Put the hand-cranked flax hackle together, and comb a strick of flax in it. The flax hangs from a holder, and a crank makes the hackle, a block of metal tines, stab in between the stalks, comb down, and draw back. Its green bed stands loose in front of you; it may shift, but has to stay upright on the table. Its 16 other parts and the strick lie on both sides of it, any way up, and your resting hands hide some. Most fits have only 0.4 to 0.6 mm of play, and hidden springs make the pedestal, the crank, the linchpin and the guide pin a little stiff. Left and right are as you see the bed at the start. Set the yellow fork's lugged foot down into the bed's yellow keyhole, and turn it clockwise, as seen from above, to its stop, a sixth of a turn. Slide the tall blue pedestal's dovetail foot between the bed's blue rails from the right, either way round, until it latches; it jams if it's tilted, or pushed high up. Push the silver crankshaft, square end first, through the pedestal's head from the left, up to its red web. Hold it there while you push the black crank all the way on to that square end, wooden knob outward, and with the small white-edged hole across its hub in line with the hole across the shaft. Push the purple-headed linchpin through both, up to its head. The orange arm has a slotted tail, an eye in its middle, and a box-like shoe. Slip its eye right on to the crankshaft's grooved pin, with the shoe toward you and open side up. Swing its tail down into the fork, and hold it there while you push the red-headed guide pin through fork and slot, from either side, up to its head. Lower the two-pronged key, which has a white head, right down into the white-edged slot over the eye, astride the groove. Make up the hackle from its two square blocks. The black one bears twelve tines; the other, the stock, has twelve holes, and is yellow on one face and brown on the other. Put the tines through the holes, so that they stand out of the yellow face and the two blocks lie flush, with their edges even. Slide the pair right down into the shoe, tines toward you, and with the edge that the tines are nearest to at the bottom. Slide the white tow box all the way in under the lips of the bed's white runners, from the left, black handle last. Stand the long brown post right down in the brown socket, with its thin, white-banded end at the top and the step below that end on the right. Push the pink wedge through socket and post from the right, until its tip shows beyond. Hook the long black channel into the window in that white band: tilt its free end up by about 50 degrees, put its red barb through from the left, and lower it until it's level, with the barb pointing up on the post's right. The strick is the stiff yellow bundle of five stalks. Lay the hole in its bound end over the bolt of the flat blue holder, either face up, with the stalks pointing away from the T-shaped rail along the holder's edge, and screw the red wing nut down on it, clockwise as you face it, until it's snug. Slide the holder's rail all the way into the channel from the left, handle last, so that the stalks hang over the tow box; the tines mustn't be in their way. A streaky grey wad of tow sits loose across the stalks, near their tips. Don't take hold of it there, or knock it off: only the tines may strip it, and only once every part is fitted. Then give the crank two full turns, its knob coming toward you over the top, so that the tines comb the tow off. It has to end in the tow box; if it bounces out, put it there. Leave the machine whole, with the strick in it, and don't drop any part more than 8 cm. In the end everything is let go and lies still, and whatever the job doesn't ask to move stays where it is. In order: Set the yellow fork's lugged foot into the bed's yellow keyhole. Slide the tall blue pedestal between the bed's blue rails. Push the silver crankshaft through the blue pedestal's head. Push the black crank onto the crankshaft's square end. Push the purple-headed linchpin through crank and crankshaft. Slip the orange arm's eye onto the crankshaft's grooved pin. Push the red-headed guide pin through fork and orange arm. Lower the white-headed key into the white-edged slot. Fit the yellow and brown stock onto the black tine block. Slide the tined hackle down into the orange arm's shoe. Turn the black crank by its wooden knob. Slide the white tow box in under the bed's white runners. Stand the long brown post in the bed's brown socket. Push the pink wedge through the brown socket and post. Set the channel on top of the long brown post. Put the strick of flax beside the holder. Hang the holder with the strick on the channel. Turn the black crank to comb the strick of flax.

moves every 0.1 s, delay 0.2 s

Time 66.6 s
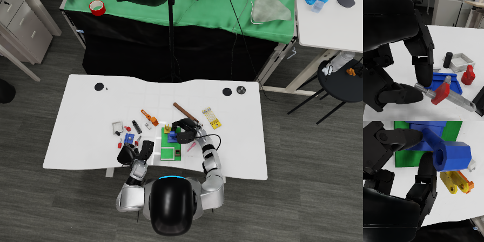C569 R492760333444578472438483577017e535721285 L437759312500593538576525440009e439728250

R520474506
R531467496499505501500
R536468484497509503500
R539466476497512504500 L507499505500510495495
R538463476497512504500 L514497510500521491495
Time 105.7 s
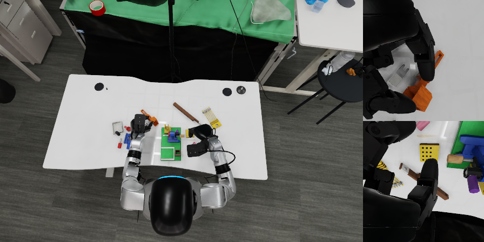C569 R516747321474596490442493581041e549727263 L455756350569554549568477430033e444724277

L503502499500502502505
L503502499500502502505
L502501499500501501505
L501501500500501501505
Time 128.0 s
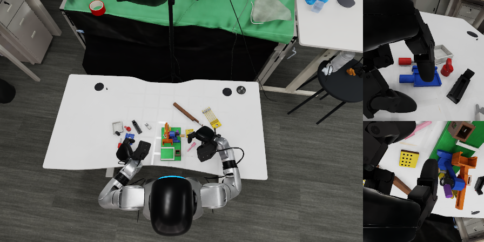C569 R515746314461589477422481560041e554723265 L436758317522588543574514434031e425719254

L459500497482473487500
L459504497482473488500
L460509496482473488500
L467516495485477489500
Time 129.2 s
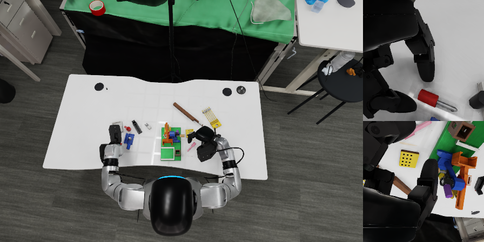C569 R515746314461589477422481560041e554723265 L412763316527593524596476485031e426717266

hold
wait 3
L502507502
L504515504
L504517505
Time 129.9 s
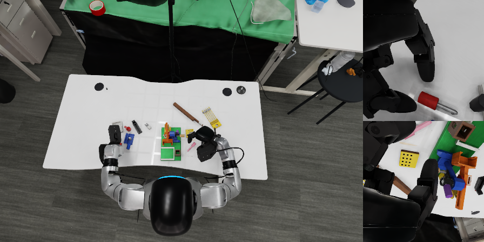C569 R515746314461589477422481560041e554723265 L412764316526594523596477485031e426717267

L505515505
L503509503500500500471
L502505502500500500471
L501501502500501500483
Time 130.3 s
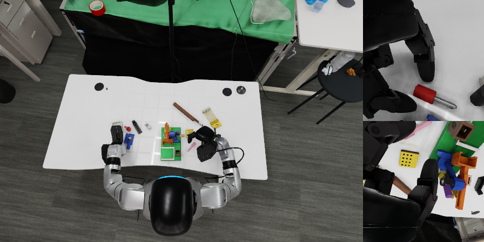C569 R515746314461589477422481560041e554723265 L413769317526594523596477485020e427718268

L502501502500501500490
L502501501500500500490
L502500501500500500490
L502491501
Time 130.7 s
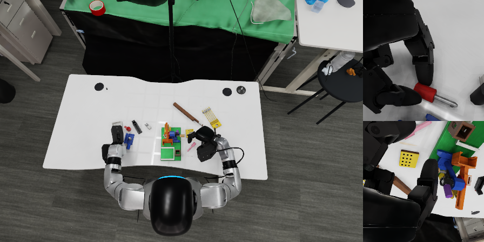C569 R515746314461589477422481560042e554723265 L413769317526594523596477485014e428718268

L502482501
L502476501
L500475499
L500484499
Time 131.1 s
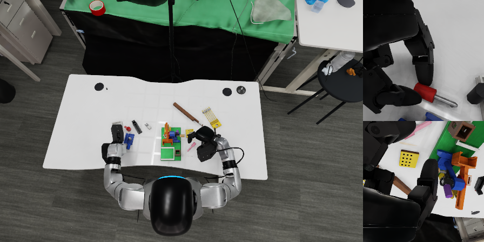C569 R515746314461589477422481560042e554723265 L413764318525594523596478485013e427718268

L500492499
L499497499
L499498500
hold
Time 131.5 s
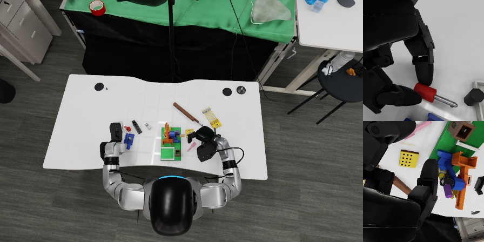C569 R515746314461589477422481560042e554723265 L414761318526594523596477485013e427717268

hold
hold
hold
R488490508503500498486 L504494504507508506490
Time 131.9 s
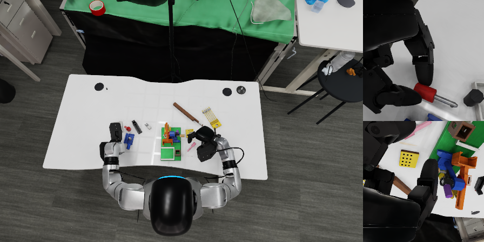C569 R515746314461589477422481560042e554723265 L413760317526594523596477485013e426717267

R476481516505500495486 L509489508513515512490
R464473523507501492470 L513484514518521516490
R460471524507502490475 L515482517519523517490
R456480527508503489475 L515482516520523518490
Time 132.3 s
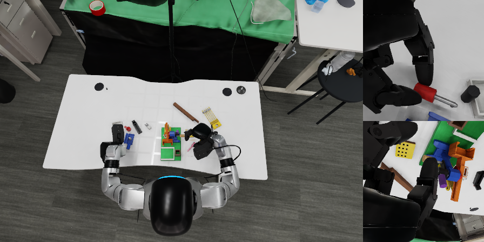C569 R508740319464592483421480558027e550723270 L415758319520593530595490470013e425717263

R454490529508503488485 L516483516520523518490
R453505530508503487500 L517483516520523518490
R454515532509503487500 L517483516520523518490
R467519528507503489500 L522486515519523517490
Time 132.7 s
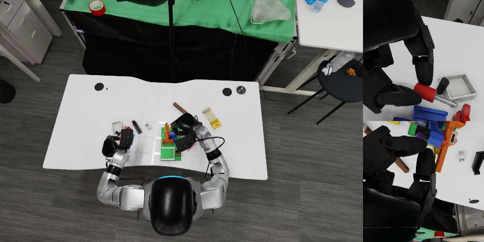C569 R490733330475597494420483558000e540722282 L420752324510588546582519447013e422716259

R481519524505502492500 L526488514519523517490
R493517521502501496500 L533493514519523518490
R496515520 L537495514520523519490
R497516518 L543497514520523518490
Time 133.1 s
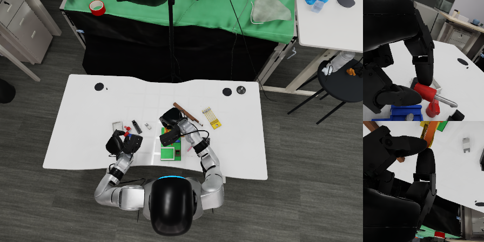C569 R482739339484599500420487559000e531718289 L428749328508578562559546434013e422716258

R497517516 L545499513519523518490
R497511509 L546501512519523518490
R498505503 L545502512519523519490
R497499500 L544502510517522518490
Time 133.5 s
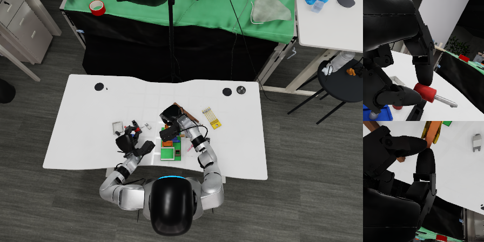C569 R482745344484599500420488559000e528715292 L443747334512563576529571436013e427719263

R496497500 L542503510516521518490e523510517
R496497500 L536503505511515512490e521510509
R496497500 L529503502506509508490
R496497500 L515499502503504504490
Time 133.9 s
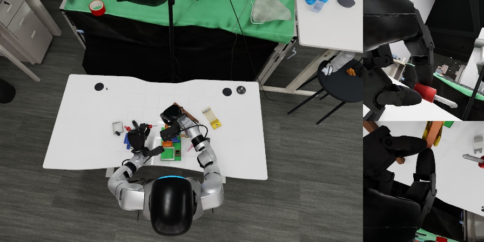C569 R482746344484599500420487559000e528715292 L458748338520551583500585448013e433722269

R497498500 L508499502
R499498501 L504500500
L504501500
L505500500
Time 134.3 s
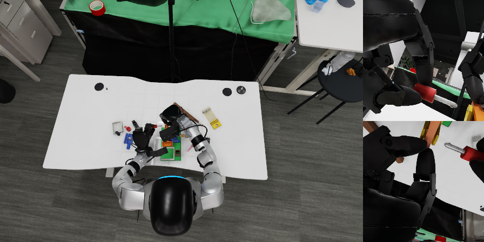C569 R481745344484599500420487558000e528715292 L461748338521550584497586450013e436723270

L503500500
L503500500
hold
hold
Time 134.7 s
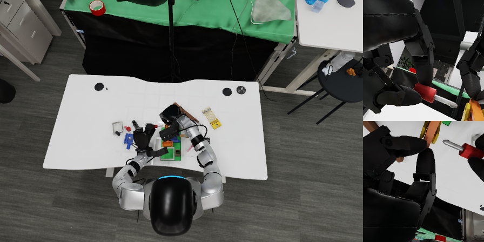C569 R481745344484599500420487558000e528715293 L462748338521550584496586450013e436723270

hold
hold
L503500500
L506500500501500499490
L506500500
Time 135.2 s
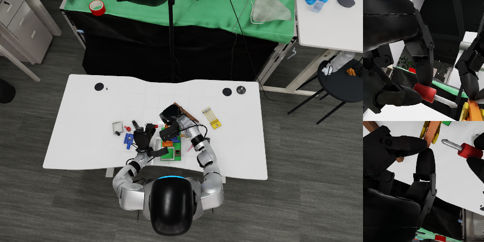C569 R481745344484599500420487558000e528715293 L462748338522550584496587450013e437724270

L506500500
L506500500
L506500500
L506499500e507505495
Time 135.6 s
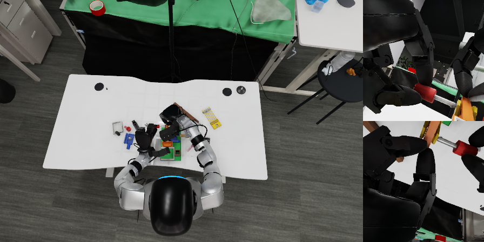C569 R481745344484599500420487558000e528715293 L465748338522549584497587451013e438724270

L507499500e508506495
L505500500
L506500500
L508500500
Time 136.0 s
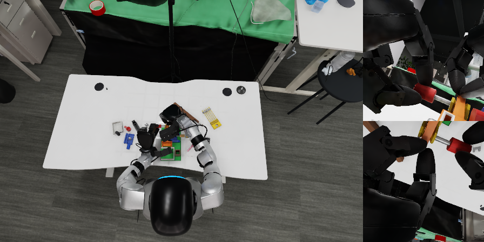C569 R481745344484599501420487558000e528715293 L467748338521549585496587451013e440726269

L507501500
L508500500
L509500500
L508500499
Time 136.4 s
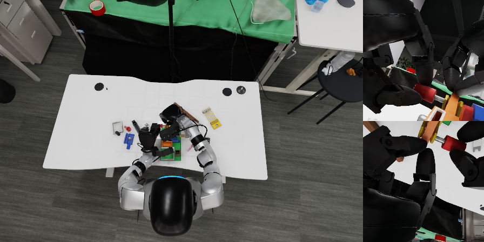C569 R481745344484599501420487558000e528715293 L469748339522549585497587451013e441726270

L509500499
L511500499e509504497
L511500499e509504496
L507500499
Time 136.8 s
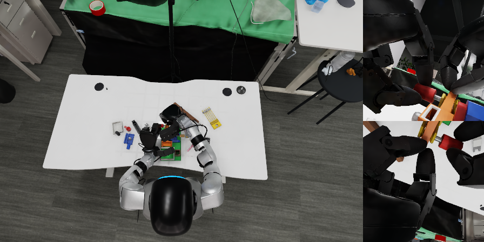C569 R481745344484599501420487558000e528715293 L470748339520549585496587451013e443727270

L505500499
L503500499
L503501499
L503501499
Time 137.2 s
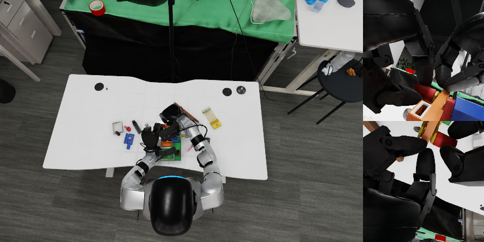C569 R481745344484599501420487558000e528715293 L472748339520549585496587451013e444727269

L503501499
L503500499
L502500499
L501500499
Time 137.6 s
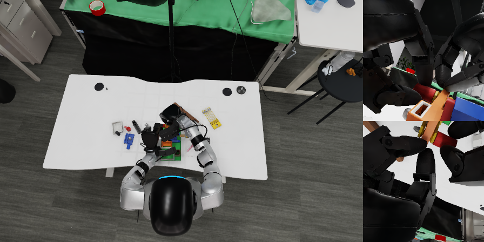C569 R481745344484599501420487558000e528715293 L472748339521548585496587451013e444727269

L500500500500500500491
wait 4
L499500500500500500527
L499500500500500500527
L499500500500500500520
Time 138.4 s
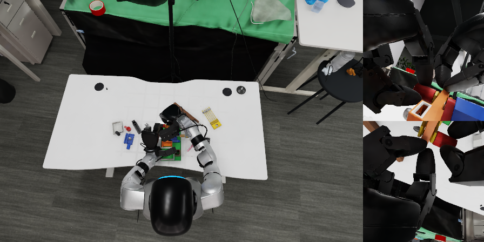C569 R481745344484599501420487558000e528715293 L472748339521548585496587451014e444727269

L497500500500498501514
L496500501500498501510
L497500501501499501508
L499499500501500500506
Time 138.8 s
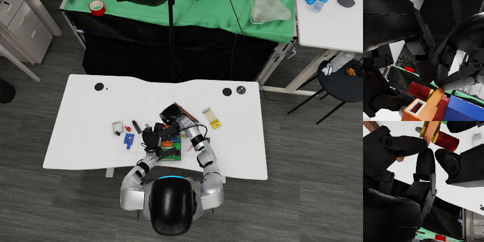C569 R481745344484599501420487558000e528715293 L472748339521549585497587451028e445727269

L499499500500500500506
L500499501500500500505
L497498497500500500505
L494497494500499500505
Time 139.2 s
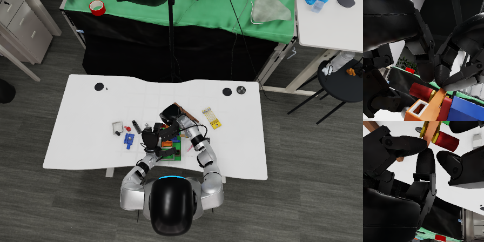C569 R481745344484599501420487558000e528715293 L472748339521548585496587451029e444727268

L494495493500500500505
L496495496500500500505
L495496496500500500505
L495496495500500500505
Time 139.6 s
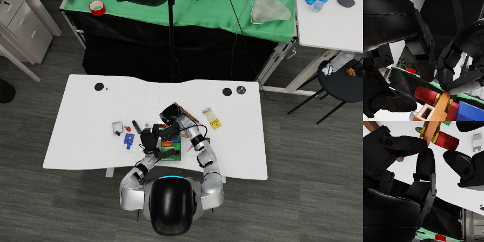C569 R481745344484599501420487558000e528715293 L470747337521549585496587451029e442727266

L494496495500500500505
L496496496501500500505
L497497498501500500505
L498499499500499500505
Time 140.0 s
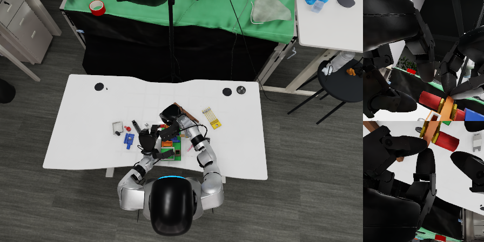C569 R481745344484599501420487558000e528715293 L469746335521549585496587451029e440727265

L498499499500499500505
L499500500500499500505
L500500500500500500505
L499500500500500500505
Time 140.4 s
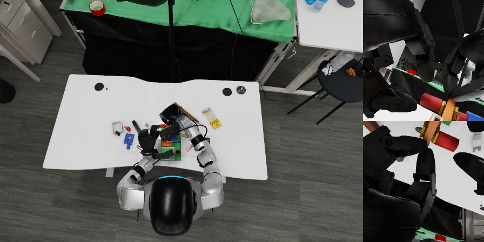C569 R481745344484599501420487558000e528715293 L469745335521548585496587451030e440727264

L499500500500500500505
R500493500 L499500500500500500505
R500486500
R499482500
R500481501
R500487501
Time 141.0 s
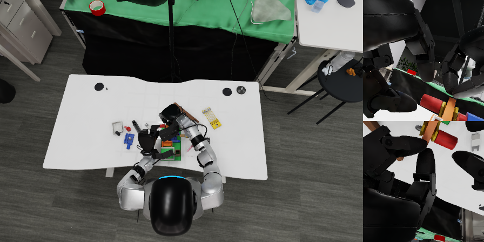C569 R481742344485599500419488558000e528714293 L468745335521548585497587451030e440727264

R500491502
R500495502
R500496502
R500496502
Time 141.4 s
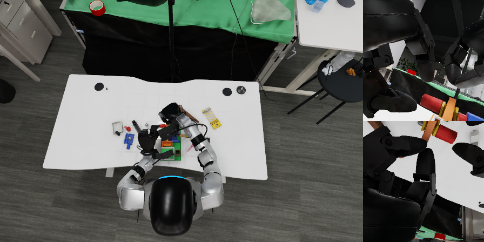C569 R481740344485599500419488558000e528714293 L468745335521548585497587451030e440727264

R500496502
R500497502
R500498501
hold
hold
